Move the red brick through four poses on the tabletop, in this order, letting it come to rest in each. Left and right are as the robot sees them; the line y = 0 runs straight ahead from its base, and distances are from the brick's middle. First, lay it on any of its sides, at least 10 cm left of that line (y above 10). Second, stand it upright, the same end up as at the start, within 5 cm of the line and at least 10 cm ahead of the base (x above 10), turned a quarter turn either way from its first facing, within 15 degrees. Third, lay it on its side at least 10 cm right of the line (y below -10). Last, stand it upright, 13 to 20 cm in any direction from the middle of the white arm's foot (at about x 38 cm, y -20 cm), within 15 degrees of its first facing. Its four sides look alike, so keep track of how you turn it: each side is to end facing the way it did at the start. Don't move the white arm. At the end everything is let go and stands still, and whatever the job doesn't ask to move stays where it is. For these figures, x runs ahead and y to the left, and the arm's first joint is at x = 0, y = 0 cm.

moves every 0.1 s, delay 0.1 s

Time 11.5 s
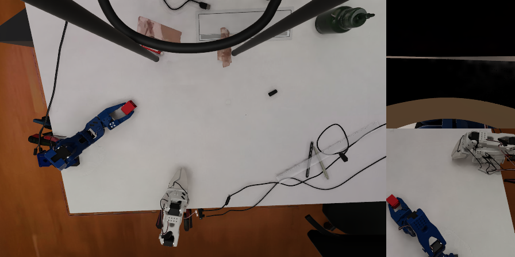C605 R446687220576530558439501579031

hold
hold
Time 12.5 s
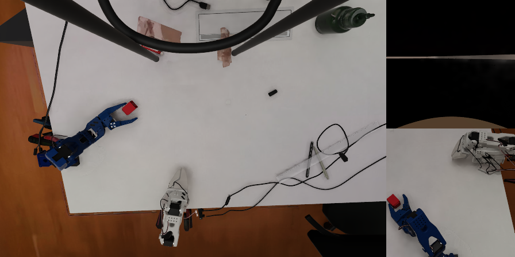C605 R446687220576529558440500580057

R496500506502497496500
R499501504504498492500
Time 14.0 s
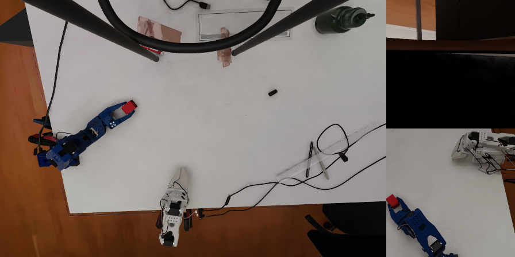C605 R447688220578522559439501580031

R501493498496500500471
R501485497493500500471
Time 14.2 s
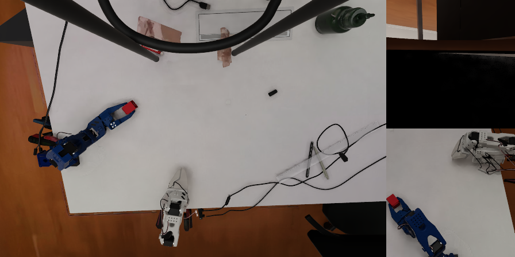C605 R447687220578522558440503580030

R502484494488500500471
R502487491483499500490
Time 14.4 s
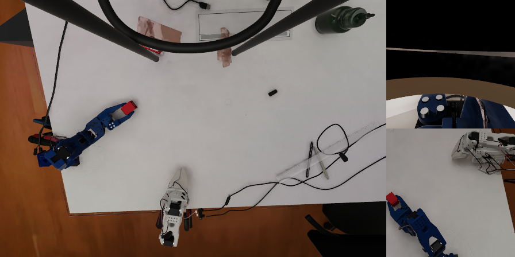C605 R448683220577527557439511578030

R503489489483499500490
R503491488483499500490
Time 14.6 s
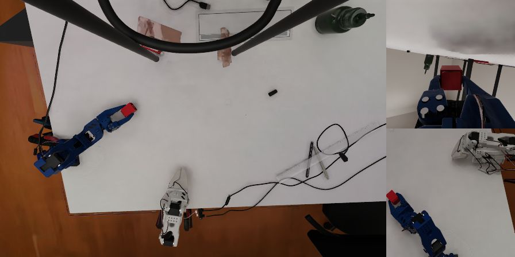C605 R448680218577535554438522575030

R503494487482499500490
R503497486482499501490
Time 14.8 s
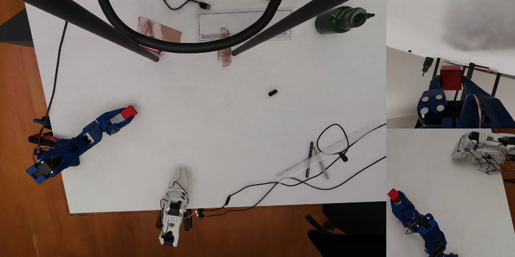C605 R449679216576540551437529572030

R503498484482499501490
R504498483483499501490
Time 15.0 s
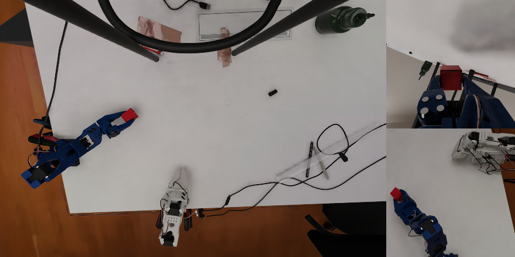C605 R449679214575547546435539566030

R503498482483499502490
R503498481483498503490
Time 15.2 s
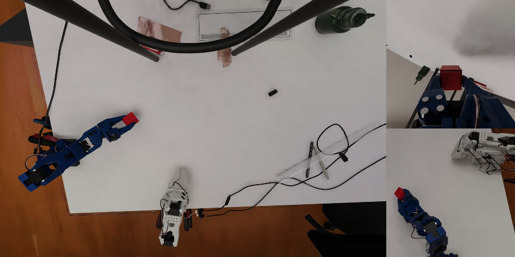C605 R449679209572558538432547557030

R504496481484498503490
R505496481485498503490
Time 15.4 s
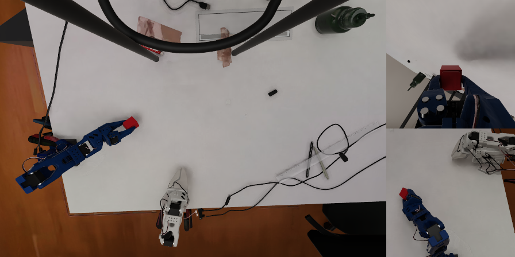C605 R449679206570563534430551550030

R504496480485497503490
R502496479484496504490
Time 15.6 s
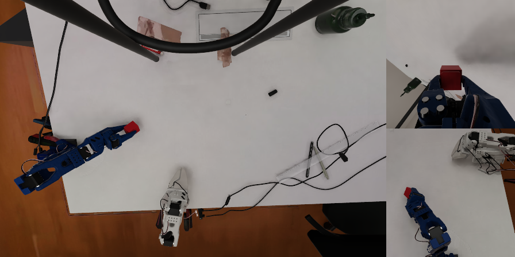C605 R449679201566571526426554539030

R502496479485496506490
R502496479486496506490
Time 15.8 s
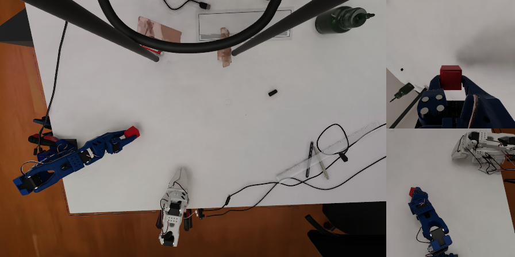C605 R449679196560577519421554529030

R500497479487495507490
R499499479487494509490
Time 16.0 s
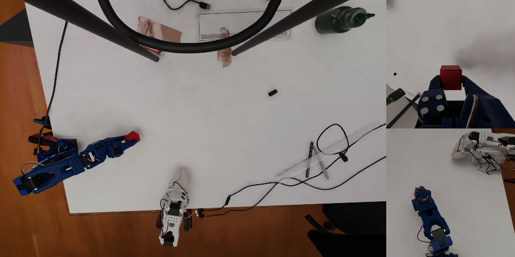C605 R449679193556581515418553522030

R498498480488494509490
R497498481489493509490
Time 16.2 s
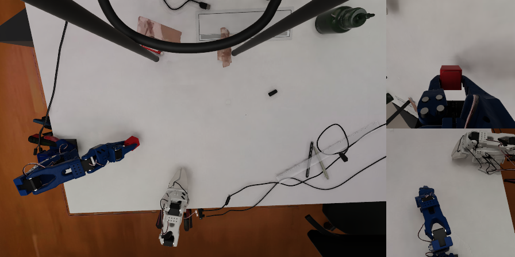C605 R448679189550586510414549512030

R497500482490492510490
R496503483491491511490
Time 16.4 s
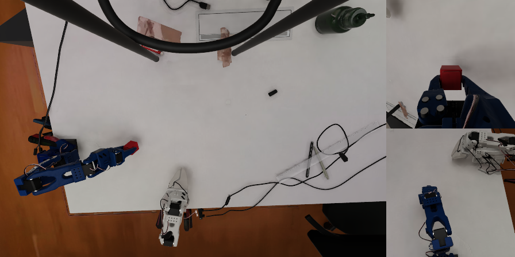C605 R447678186543590506410543502030

R496504485492490511490
R496506486493490512490
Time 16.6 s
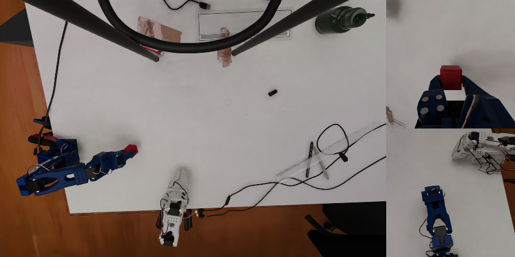C605 R446679182533594502406533489030

R496509488495489512490
R496510491496490511490
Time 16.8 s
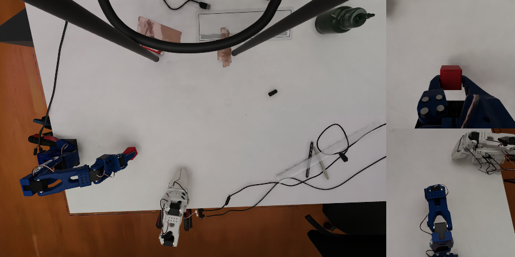C605 R445681179524597501405524479030

R498506494498494507490
R499505495499495505490
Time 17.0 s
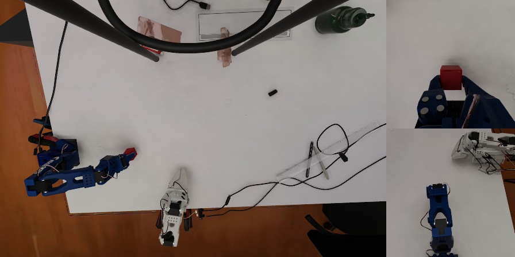C605 R444683178519598500405518474030

R498506495499494506490
R498507495499493507490
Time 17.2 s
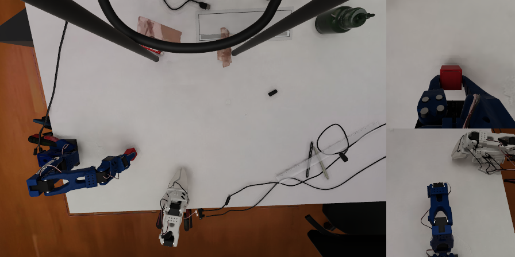C605 R444683178516599500406515469030

R499505497499495505490
R499505498500497504490
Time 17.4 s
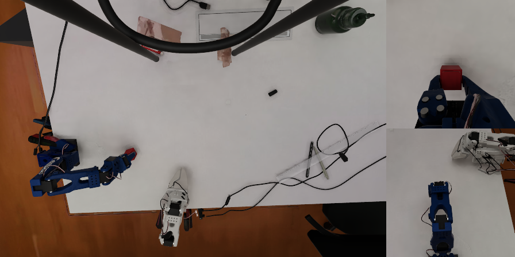C605 R444685177511599500407510464030

R499506497500495504490
R499505497500497504490
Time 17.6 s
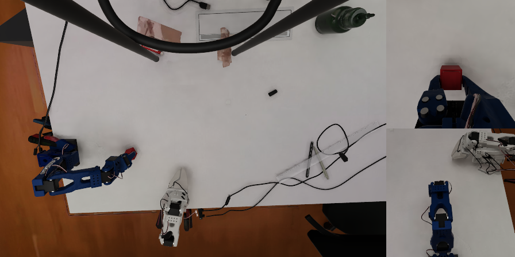C605 R443686177509600500408508461030

R500502498
hold
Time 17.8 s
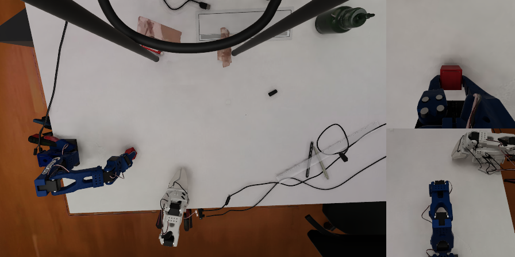C605 R443687177507600500409506459030

hold
hold
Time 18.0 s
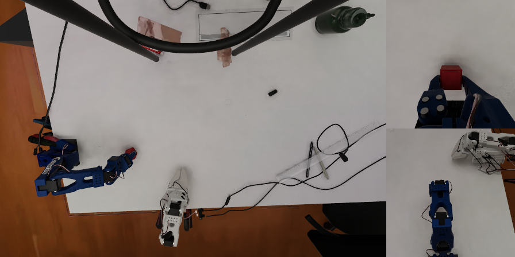C605 R443687177507600500409506459030

hold
hold
hold
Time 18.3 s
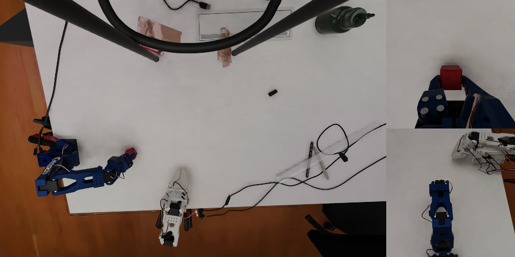C605 R443687177506600500409506459030

hold
R498500499500500499525
R496499498500500499525
